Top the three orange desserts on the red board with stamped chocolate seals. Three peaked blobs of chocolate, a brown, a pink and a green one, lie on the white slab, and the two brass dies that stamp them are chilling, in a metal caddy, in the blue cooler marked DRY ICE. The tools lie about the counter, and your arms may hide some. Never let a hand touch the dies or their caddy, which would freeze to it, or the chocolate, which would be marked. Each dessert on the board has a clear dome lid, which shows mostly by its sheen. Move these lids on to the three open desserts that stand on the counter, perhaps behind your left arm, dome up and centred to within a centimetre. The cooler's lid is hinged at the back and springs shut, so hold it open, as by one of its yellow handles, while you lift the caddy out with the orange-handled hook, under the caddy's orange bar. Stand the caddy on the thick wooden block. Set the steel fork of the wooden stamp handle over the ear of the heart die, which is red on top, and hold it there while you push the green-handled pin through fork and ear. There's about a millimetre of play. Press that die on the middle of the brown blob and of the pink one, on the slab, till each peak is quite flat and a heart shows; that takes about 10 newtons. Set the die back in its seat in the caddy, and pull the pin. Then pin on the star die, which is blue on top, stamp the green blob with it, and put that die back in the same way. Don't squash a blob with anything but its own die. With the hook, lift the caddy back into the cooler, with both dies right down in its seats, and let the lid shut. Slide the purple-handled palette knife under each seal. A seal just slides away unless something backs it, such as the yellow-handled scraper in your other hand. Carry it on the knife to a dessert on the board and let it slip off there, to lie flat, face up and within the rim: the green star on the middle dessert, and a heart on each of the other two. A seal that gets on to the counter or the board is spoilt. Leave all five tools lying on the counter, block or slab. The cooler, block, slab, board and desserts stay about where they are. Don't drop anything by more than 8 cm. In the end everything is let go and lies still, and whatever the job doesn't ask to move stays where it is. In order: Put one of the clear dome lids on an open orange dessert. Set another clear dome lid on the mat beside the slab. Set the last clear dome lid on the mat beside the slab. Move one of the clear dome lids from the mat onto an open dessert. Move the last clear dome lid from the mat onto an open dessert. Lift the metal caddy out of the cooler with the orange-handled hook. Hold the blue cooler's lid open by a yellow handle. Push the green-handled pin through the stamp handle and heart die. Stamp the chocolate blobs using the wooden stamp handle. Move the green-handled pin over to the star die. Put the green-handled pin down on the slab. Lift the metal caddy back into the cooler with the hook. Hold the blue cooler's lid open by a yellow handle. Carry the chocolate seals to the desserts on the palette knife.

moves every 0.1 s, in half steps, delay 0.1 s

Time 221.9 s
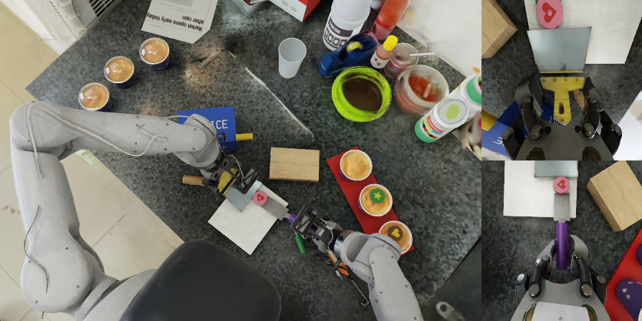C575 R539782281444574538558501582022e590720181 L489784311529594483442504419076e399693314

R473500517
R475498516
R477498517
R486498512
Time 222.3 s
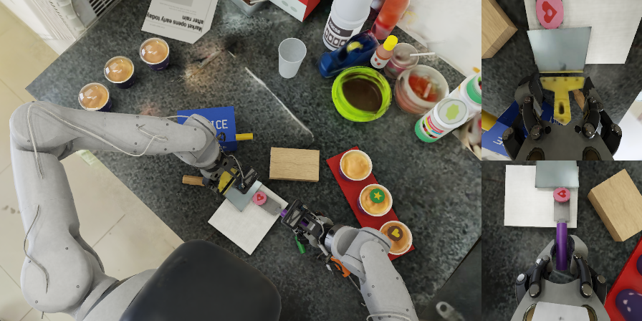C575 R534782284444574538557501582022e589721185 L489784311530594483442504419076e399693314

R494500506
hold
R507500496
R512498493
R514498492
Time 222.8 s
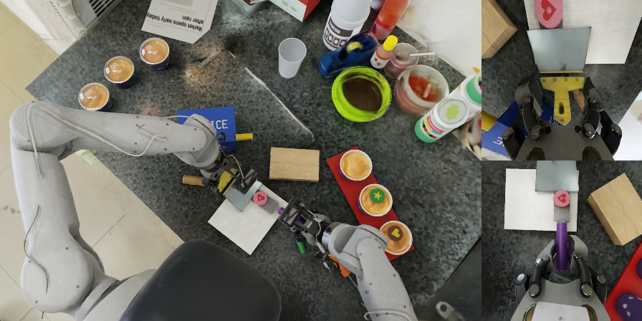C575 R533782285444574538557501582022e589722186 L489784311529594483442504419076e399693314

R511496494
R509496495504500507490
R509494495508500511490
R515498494508502511490
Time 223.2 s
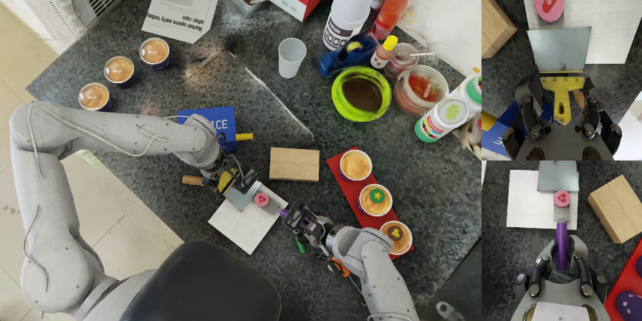C575 R534781283441571539557501582022e589721183 L489784311529594483442504419076e399693314

R514498492507500512490
R511500496504500507490
R506502499
Re503490501
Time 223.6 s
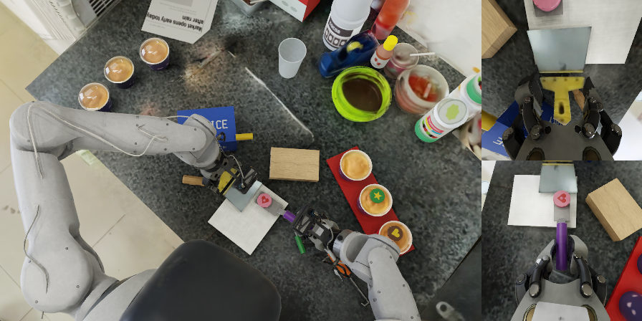C575 R536780282437565542556501583022e589722180 L489784311529594483442504419076e399693314

Re503490501
hold
hold
hold
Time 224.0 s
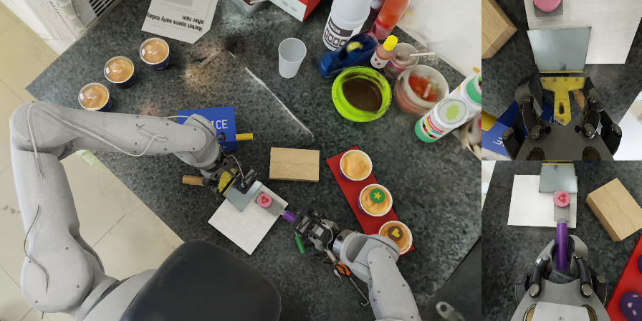C575 R536781282437565542557501582022e589720180 L489784311529594483442504419076e399693314

hold
R520484503502506499490
R538468507502512499490
R553460505501524497490
R556458501501536497490
R553462493501538497490
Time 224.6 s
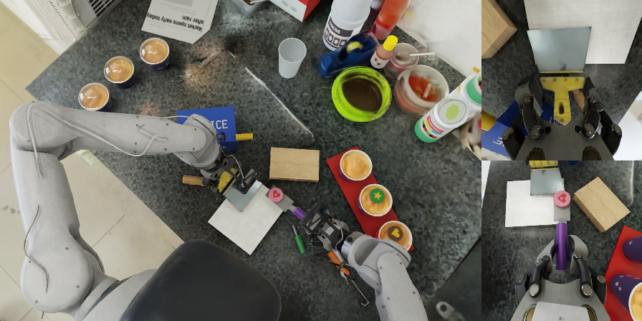C575 R543774284444565551567501574022e590717175 L489784311529594483442504419076e399693314

R553464493499536498490
R553470496500536500490
R553472501500538500490
R551480502499538498490
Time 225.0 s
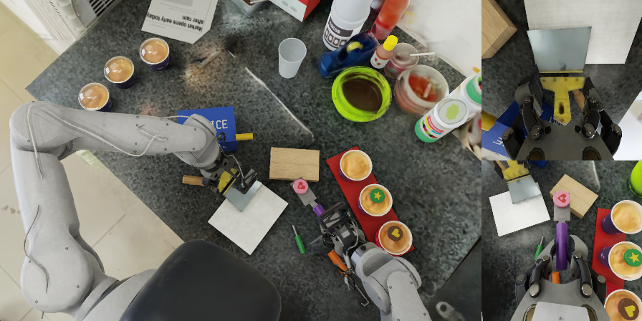C575 R554767284460565564585500552022e591713166 L489784311529594483442504419076e399693314

R549486503499536498490
R548492504497536499490
R547494506497536499490
R525496504500520500490
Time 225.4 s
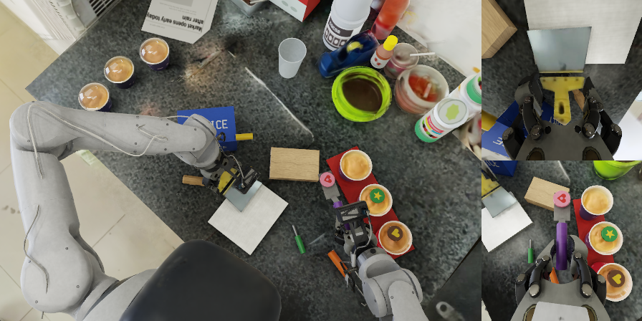C575 R565765285481566572597500526022e590711162 L489784311529594483442504419076e399693314

R521500505500518500490
R529502507500524500490
R524500507500520500490
R511500503498510501490
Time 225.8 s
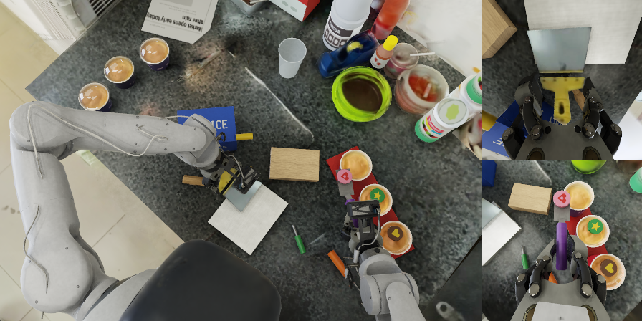C575 R571765286493566574600500509022e590711162 L489784311529594483442504419076e399693314

R509502504497508499490
R512504505497512499490
R510504506497510499490
R507504505497508499490
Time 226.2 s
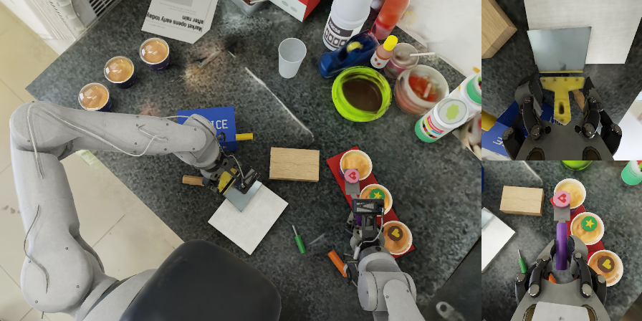C575 R574765286499568573600500501022e590712164 L489784311529594483442504419076e399693314

R510502506498508501490
R510504506498506501490
R512504505497506499490
R508502502
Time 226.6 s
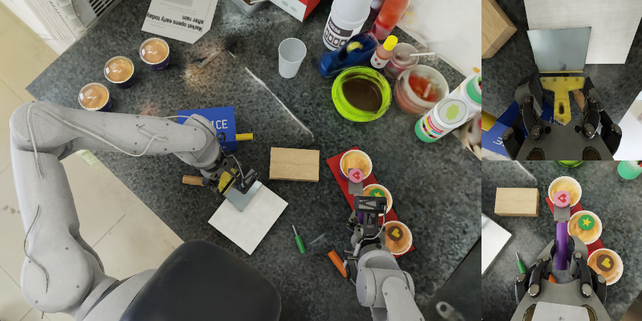C575 R575766287503569572600500496022e591712165 L489784311529594483442504419076e399693314

R504500503
hold
hold
hold
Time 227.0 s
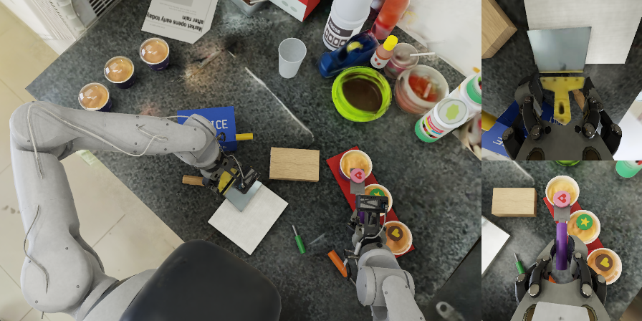C575 R576767287504569572600500495022e591712167 L489784311529594483442504419076e399693314

hold
R501488506487502501490 L508490482498494496490
R501478511472502504490 L515480465496490493490
R499464523476500502490 L520488446494486489490
R501468522479500500490 L525500438495482487490
R498474517482500501490 L521506434493484488490
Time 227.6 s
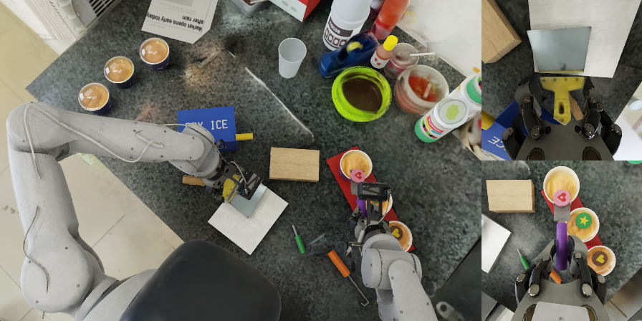C575 R577764288503581558600500494022e592712175 L493782304537592484450505413076e397694313

R499472519479500503490 L518516438492486489490
R500468521471500502490 L520528441493486488490
R499474519484500500490 L510528460494492494490e500532496
R496488514 L500520479e498524496
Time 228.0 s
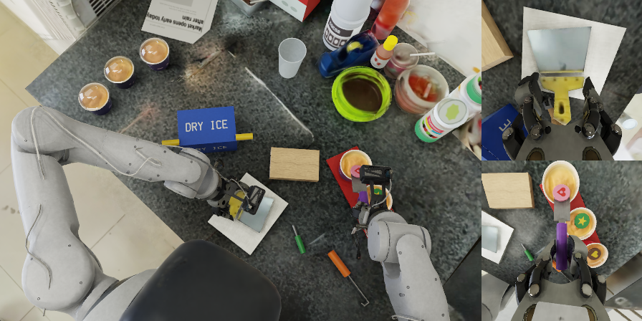C575 R577758291503590543600500493022e592709186 L497786292546588485460505408076e397698313

R498502488 L502508499500500500525
R500502475 L501502502502500499525
R499502469 L500498500500500500521
R499502469e506484469 L500498500500500500505
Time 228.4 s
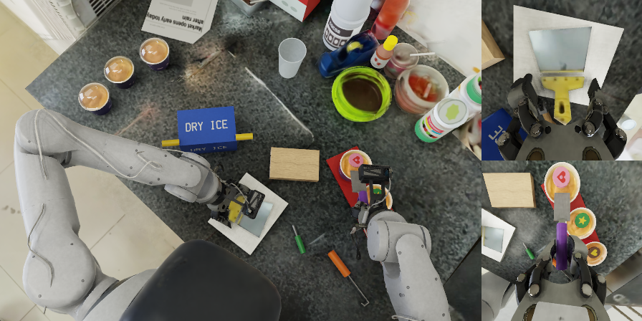C575 R576757289503590543600500494022e592708186 L497788291546587485460505408097e397701312

R496490459505496502490e505480447 L500468500
R498476451512492500490 L501440502
R501478461510494501490 L505442504
R495496457508486502490 L503442505
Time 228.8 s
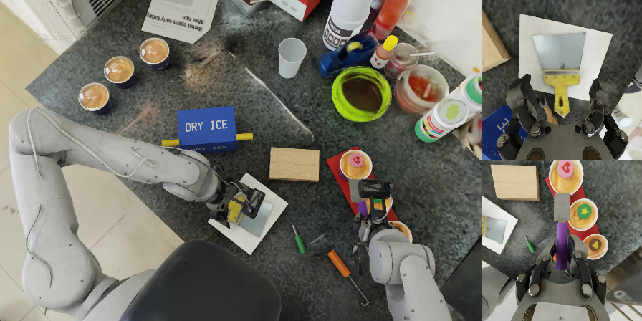C575 R575755282500588547600501498022e593706176 L497782291546587484460504408099e395698312

R486508450511476503490 L499432503
R491510455506482503490 L505442504
R490512453506480503490 L502472504
R482514446512470505490 L498492501
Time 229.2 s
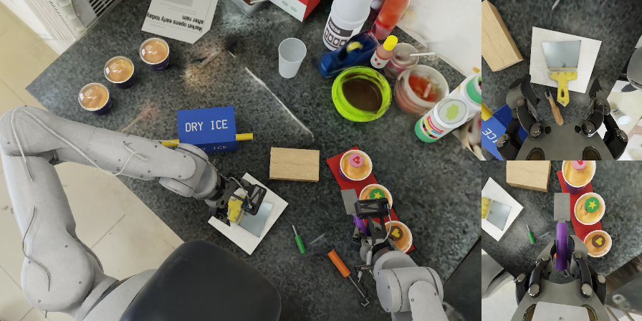C575 R572755274490584553599503514022e591704163 L497771291546587484460505408099e393694311

R484522433510470506490
R485526431508470507490
R482530430510470506490
R482534430509472504490
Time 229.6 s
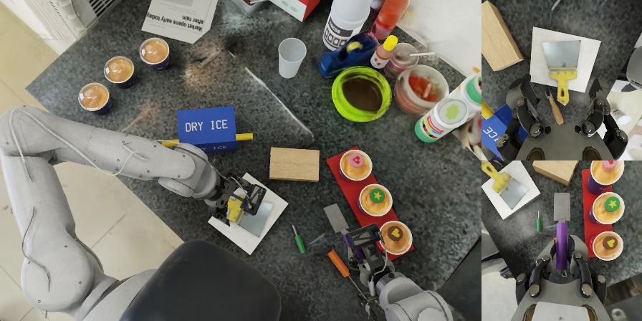C575 R567758262473578556592504539022e587701149 L497771291546587484460505408099e393694311

R489526451502484504490
R489528456502486504490
R481532449509478504490
R484538442505480504490
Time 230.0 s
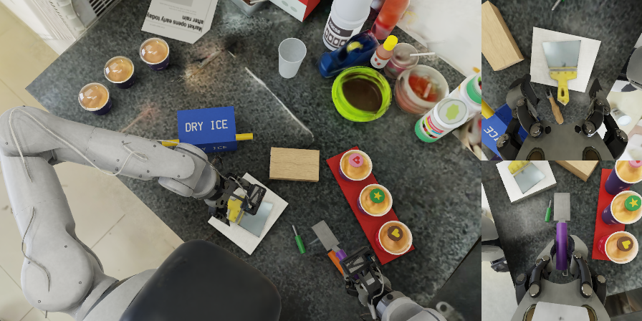C575 R564763253462574556584502554022e583697141 L497771291546587485460505408099e393694311

R486540441503482505490
R482542442506482506490
R481548437505482504490
R489530460502490504490
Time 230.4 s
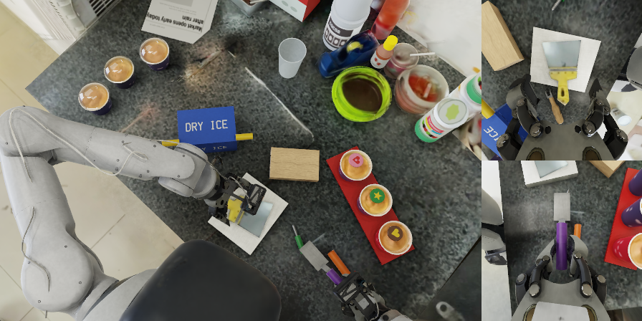C575 R560770242452570553574501567022e580695137 L497771291546587485460505408099e393694311

R489532463500490504490
R485542456505484504490
R483550448503484505490
R489552467500492504490
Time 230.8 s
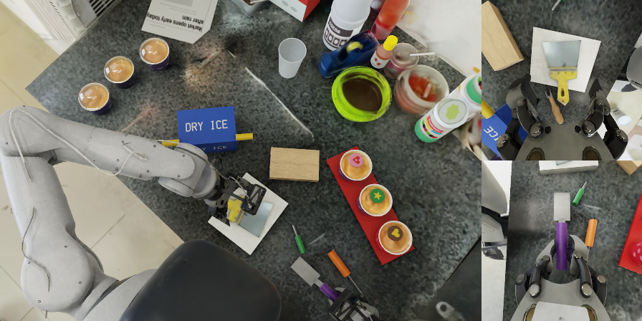C575 R557778233445567549567500575022e580695136 L497771291546587485460505408099e393694311

R495558487
R495542496
R495524496
R496510497500500500524
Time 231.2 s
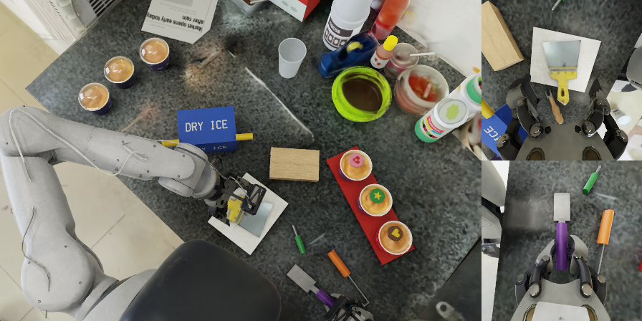C575 R557786231443567548565500576022e581696138 L497771291546587485460505408099e393694311

R496506497500500500524
R496502497500500500520
R496502497500500500505
R496502497
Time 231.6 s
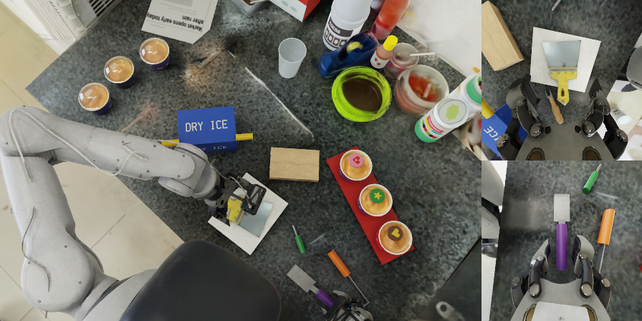C575 R557787231444567548565500576044e581697138 L497771291546587485460505408099e393694311

hold
hold
hold
hold
R500472500
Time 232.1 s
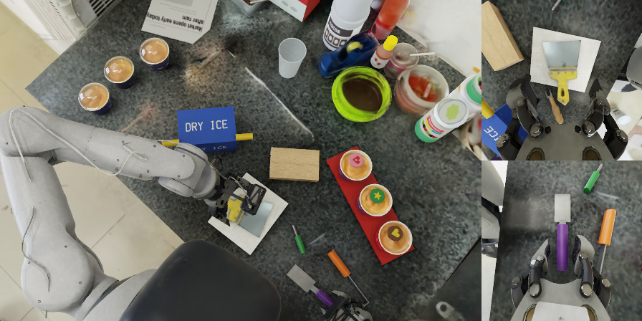C575 R556787231443567548565500576044e581696138 L497771291546587485460505408099e393694311

R500450500
R506444503
R505468502
R504474503e496482497
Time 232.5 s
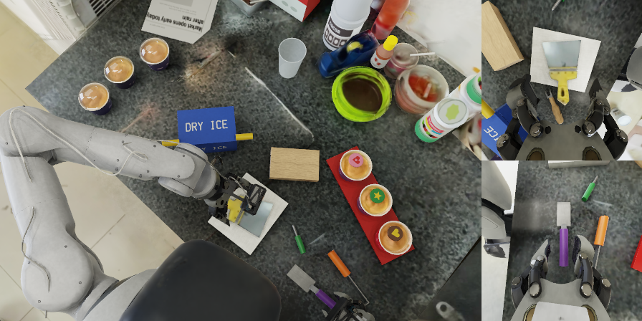C575 R556780230443567548565501576044e579694135 L497771291546587485460505408099e393694311

R503472501e496482497
R501476497
R501482497
R503482501
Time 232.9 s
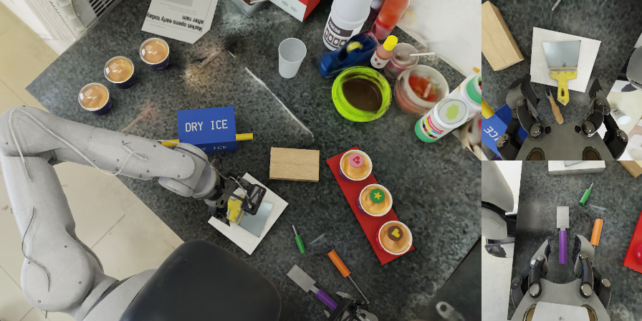C575 R556775230443567548565500576044e578691134 L497771291546587485460505408099e393694311

R503484501
R503486501
R501488502
R502488504
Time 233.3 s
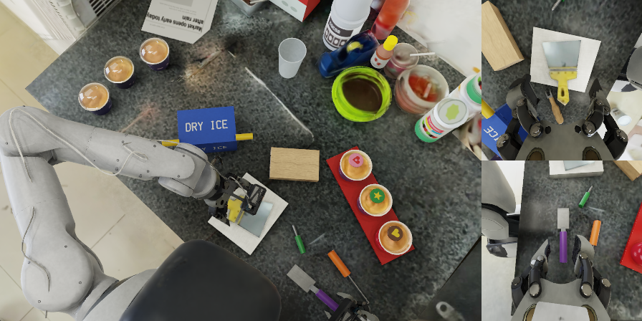C575 R556772230443567548565500576044e577690133 L497771291546587485460505408099e393694311

R503486501
R503490501
R503496501e503492505
Re504492507
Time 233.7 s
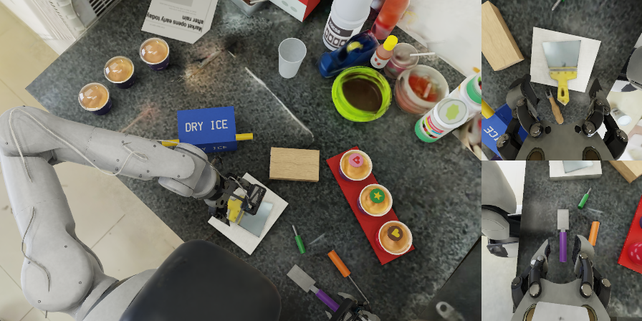C575 R556770230443567548565500576044e577689132 L497771291546587485460505408099e393694311

hold
hold
hold
hold
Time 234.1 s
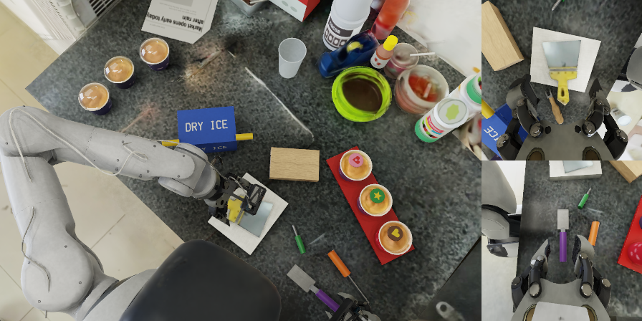C575 R556770230443567548565500576044e577688133 L497771291546587485460505408099e393694311

hold
hold
hold
hold
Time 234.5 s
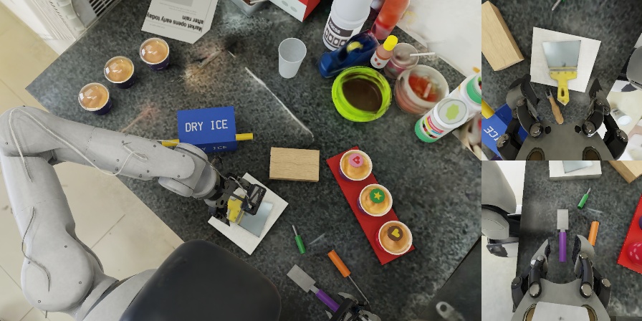C575 R556770230443567548565500576044e577688133 L497771291546587485460505408099e393694311

hold
hold
hold
hold
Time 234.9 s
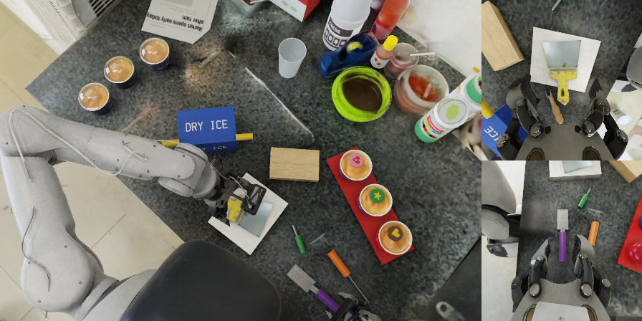C575 R556770230443567548565500576044e577688133 L497771291546587485460505408099e393694311

hold
hold
hold
hold
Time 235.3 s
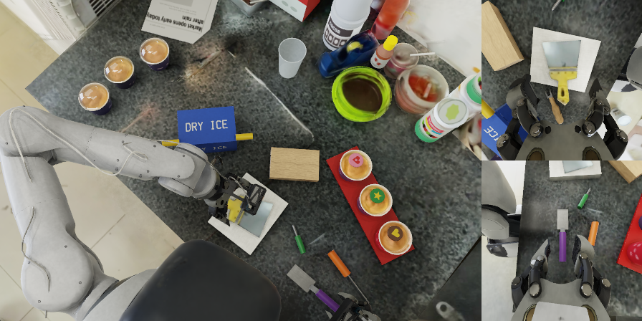C575 R556770230443567548565500576044e577688133 L497771291546587485460505408099e393694311

done
